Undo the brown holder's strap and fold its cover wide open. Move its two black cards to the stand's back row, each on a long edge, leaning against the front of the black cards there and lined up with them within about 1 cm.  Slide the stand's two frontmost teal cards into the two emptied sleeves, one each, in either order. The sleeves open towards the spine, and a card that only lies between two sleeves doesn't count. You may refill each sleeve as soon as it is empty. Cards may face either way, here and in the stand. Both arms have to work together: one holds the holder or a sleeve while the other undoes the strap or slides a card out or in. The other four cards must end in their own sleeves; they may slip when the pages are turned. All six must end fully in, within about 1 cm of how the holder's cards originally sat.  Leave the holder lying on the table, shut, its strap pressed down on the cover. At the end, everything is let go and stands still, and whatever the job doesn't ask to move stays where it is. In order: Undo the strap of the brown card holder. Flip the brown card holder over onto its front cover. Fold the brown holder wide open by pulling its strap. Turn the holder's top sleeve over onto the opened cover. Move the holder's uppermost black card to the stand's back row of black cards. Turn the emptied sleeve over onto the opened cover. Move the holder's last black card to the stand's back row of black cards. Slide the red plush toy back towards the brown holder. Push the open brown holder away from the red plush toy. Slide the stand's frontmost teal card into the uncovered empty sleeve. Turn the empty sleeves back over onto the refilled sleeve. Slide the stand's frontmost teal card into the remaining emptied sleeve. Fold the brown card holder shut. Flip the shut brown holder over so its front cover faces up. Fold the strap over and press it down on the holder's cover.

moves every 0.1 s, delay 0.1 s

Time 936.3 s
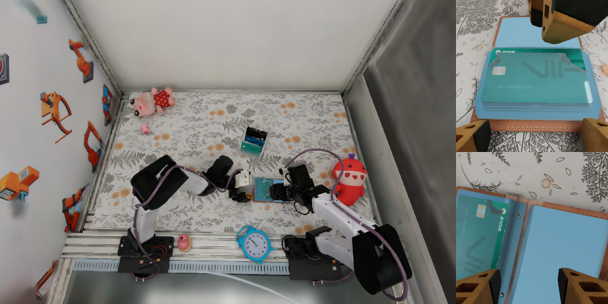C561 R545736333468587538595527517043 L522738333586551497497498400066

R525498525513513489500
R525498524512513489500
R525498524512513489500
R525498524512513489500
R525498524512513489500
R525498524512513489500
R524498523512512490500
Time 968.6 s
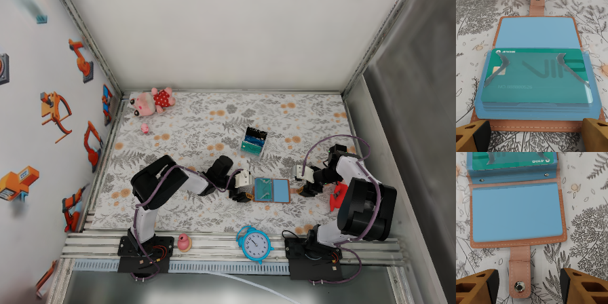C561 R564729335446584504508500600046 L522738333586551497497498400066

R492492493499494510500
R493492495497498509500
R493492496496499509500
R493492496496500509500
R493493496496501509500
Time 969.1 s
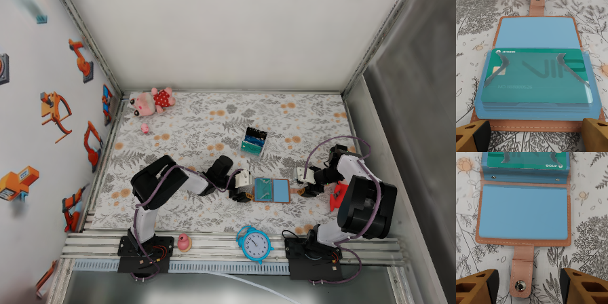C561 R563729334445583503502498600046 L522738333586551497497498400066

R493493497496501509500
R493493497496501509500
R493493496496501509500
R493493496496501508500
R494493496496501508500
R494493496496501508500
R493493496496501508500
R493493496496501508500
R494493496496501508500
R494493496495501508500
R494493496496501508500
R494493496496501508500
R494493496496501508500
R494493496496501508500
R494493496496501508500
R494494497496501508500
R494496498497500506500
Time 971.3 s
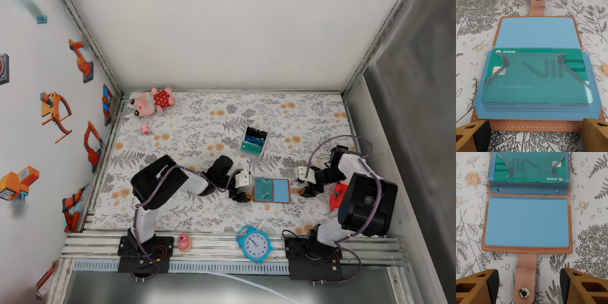C561 R562727334439579501503500600046 L522738333586551497497498400066

R500506498
R500513497
R500513497
R500516497499500501496
R500516497
R501517497
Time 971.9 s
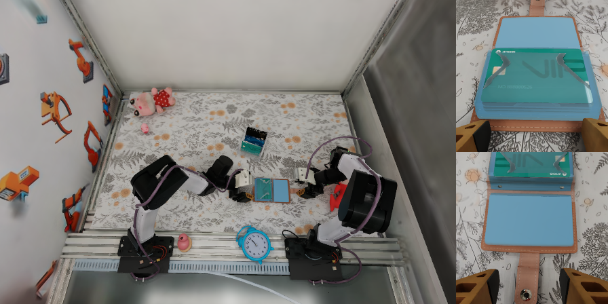C561 R562730333438579500503502600043 L522738333586551497497498400066

R500515497
R500513499
R500512499
R500512499
R499512498
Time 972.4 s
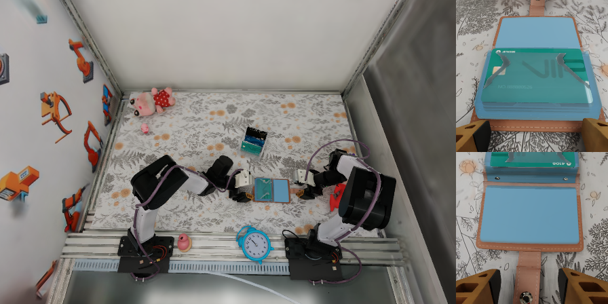C561 R563733333438579500503502600043 L522738333586551497497498400066

R499512497
R499512497
R499510497
R499508498
R499507498
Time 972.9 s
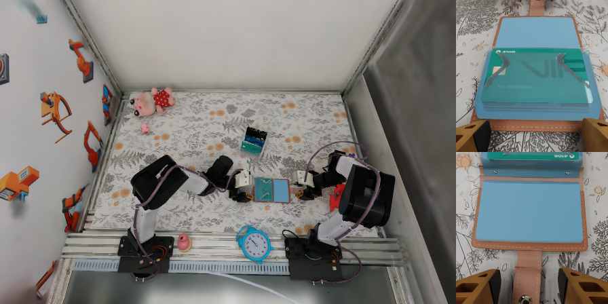C561 R563735333438579500503502600043 L522738333586551497497498400066

R499506497
R499506497
R499506497
R499506496
R499506496
R499505497
R498505496
R498505496
R499505496
R498505496
R498505496
R499505496
R499505496
R498505496
R498505496
R499505496
R498505496
R498505496
R498505496
R499505497
R499505496
R499504497
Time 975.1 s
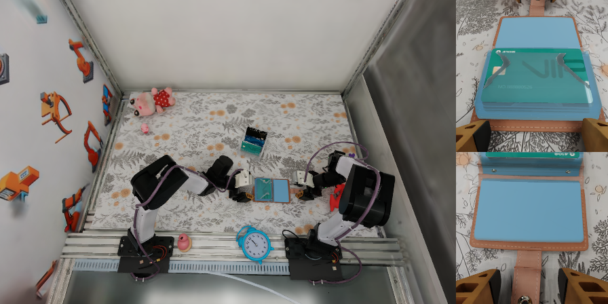C561 R563736333438579500503502600043 L522738333586551497497498400066

R499504498
R499504498
R499504498
R499504498
R499504498
R499503498
hold
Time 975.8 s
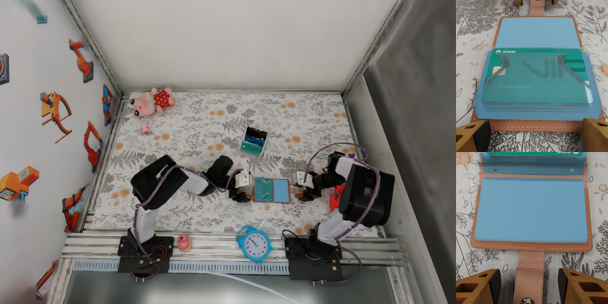C561 R562737332438579500503502600043 L522738333586551497497498400066

hold
hold
hold
R500500500500500500495
R500501500500500500495
R500502500500500500493
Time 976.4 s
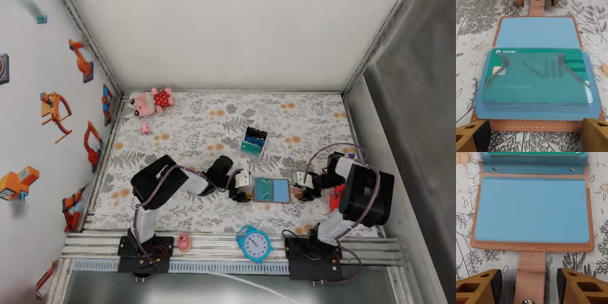C561 R562737332438579500503502600039 L522738333586551497497498400066

R500502500500500500495
hold
hold
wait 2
R500500500500500500495
R500500500500500500495
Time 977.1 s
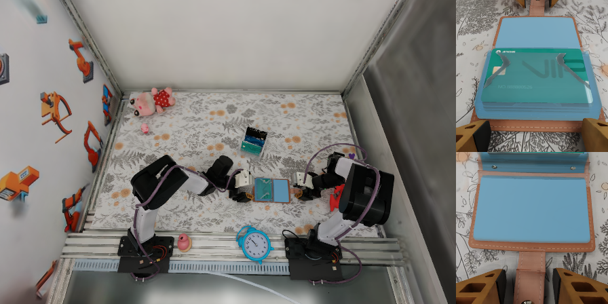C561 R562737332438579500503502600033 L522738333586551497497498400066

R500500500500500500495
R500500500500500500495
R500500500500500500495
R500500500500500500495
R500500500500500500495
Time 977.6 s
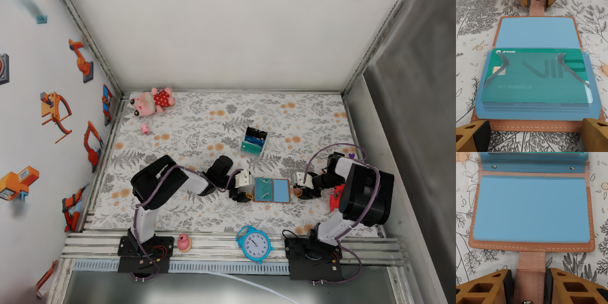C561 R562737332438579500503502600025 L522738333586551497497498400066

R500500500500500500495
R500500499500500500495
R500500499499500500495
R500500499499500500495
R500500499500500500508
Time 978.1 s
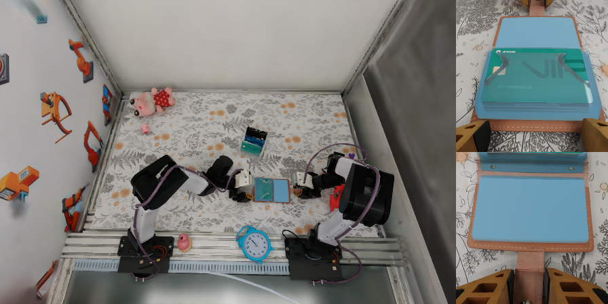C561 R562737333438578501503501600022 L522738333586551497497498400066

hold
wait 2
R499494499499500496500
R499487499499500493500
R497478499499500489500
R495470499500500484500
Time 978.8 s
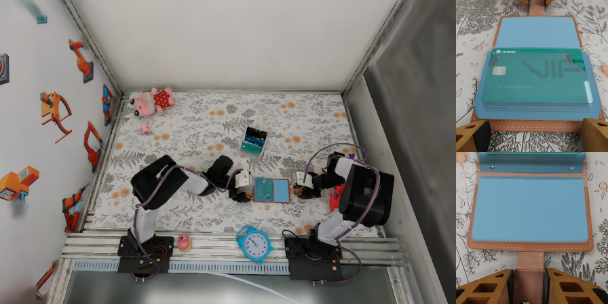C561 R562736333441581501504502600022 L522738333586551497497498400066

R490464499500500481500
R486461500499500481500
R479462499498501481500
R474463499498501483500
R469467499499502485500
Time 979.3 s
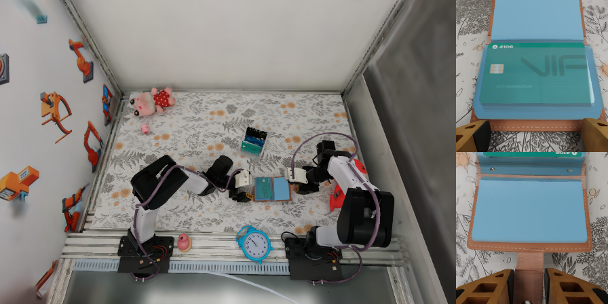C561 R560726333468595499503502600022 L522738334586550497497498400066

R465469499500502488500
R473477498500502493500
R486485498500504497500
R500489501501505497500
R503490505503504497500
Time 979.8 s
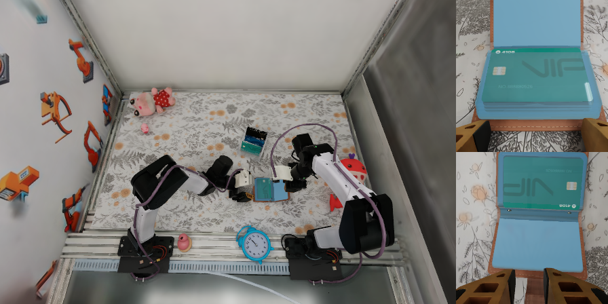C561 R549721332475597495501505600021 L522738334586550497498499400066

R503490506503503497500
R503490506504502497500
R503490506504502497500
R503489507504502497500
R503490507504502497500
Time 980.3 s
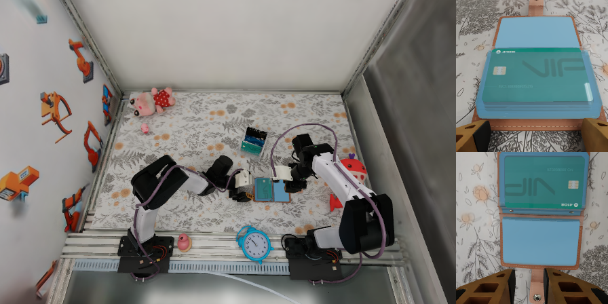C561 R550721332475597495502506600021 L522738334586550497498498400066

R503490507504502497500
R503490507504502497500
R503490507505502497500
R502489507505501497500
R507494507505502503506
R512499507505502508500
R515504506505501513514
R512507506506499516506
R508506508507496518506
R507507509508496519500
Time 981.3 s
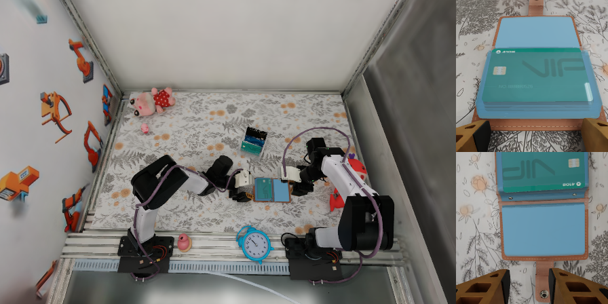C561 R556724331462592496508507599026 L522738334586550497498498400066

R508509508507495519509
R508510507507495519507
R508509507507495518511
R506508507507495517507
R504505505507495513500
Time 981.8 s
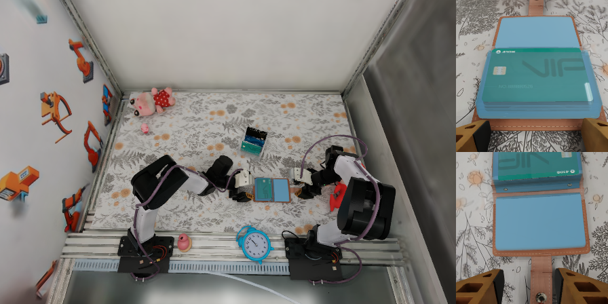C561 R561730332441581498507507599041 L522738334586550497498498400066

R501505504506496509500
R499504504506496506500
R499505503504497504500
R500506503503498503500
R501507503503499502500
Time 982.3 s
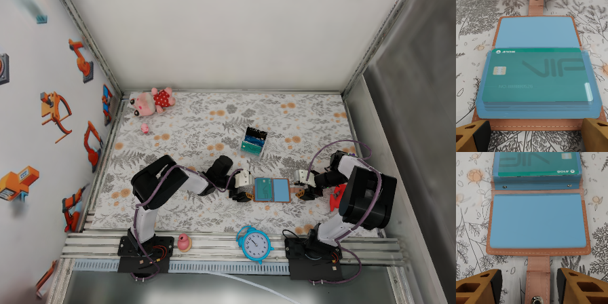C561 R562732332434575500504504600041 L522738334586550497498498400066

R501508503502500502500
R501506503
R501503503
R500500503
R500499502
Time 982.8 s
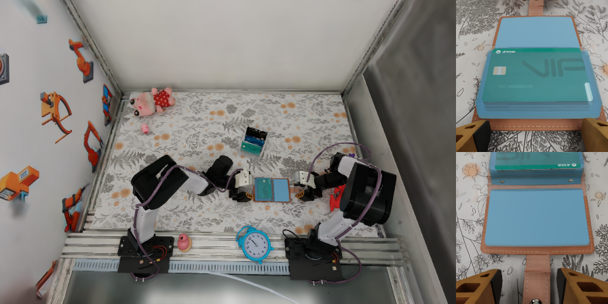C561 R562735332433574500504503600041 L522738334586550497498498400066

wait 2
R500501502
R500503502
R500505503
R500506502
R500505503
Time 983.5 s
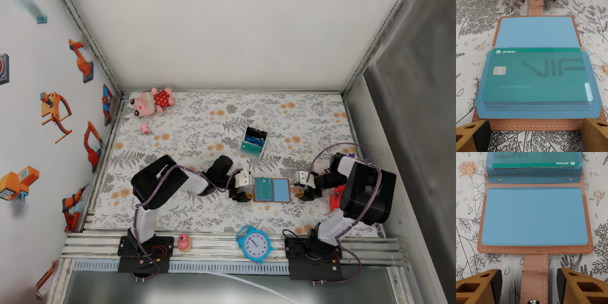C561 R562736333433574501504503600041 L522738334586550497498498400066

R500505503
R500505503501499500495
R500506503501499500495
R499504502
R499502502
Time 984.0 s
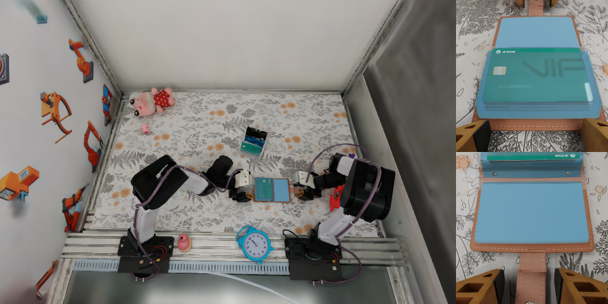C561 R562738333433574501504502600038 L522738334586550497498498400066

R499501501
hold
R499500501500500500495
R499500500500500500495
R499500500500500500492
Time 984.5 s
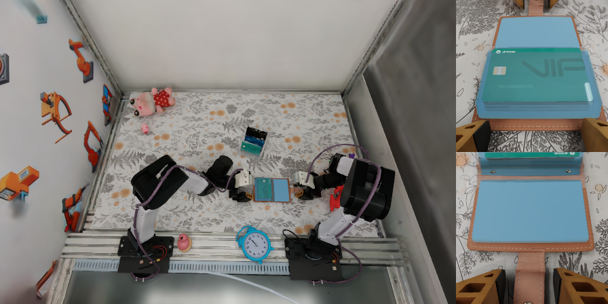C561 R562738333433574501504502600033 L522738334586550497498498400066

R499500500500500500492
R499500501500500500492
R499500501500500500492
R499500501500500500492
R499500500499499500492
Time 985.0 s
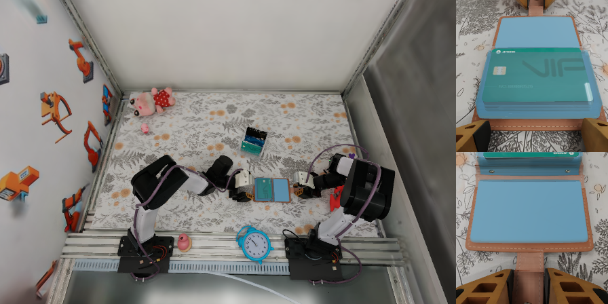C561 R562738334433574502504501600022 L522738334586550497498498400066

R499500500499499500495
R499499500499499500495
R499499500499500500506
R499500499
R499500499
hold
R499494500499499496500
R499488500499499492500
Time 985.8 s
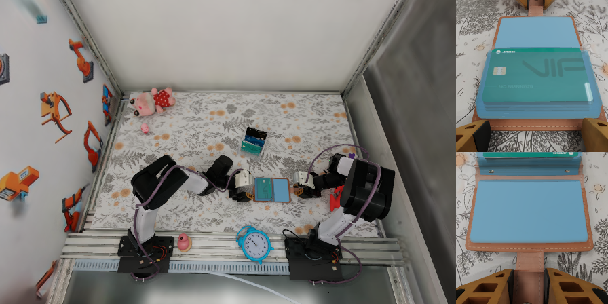C561 R562738334433574502504501600022 L522738334586550497498498400066

R499482501500500487500
R497476501500499483500
R493471500499499481500
R489469499498500481500
R490475498498500487500
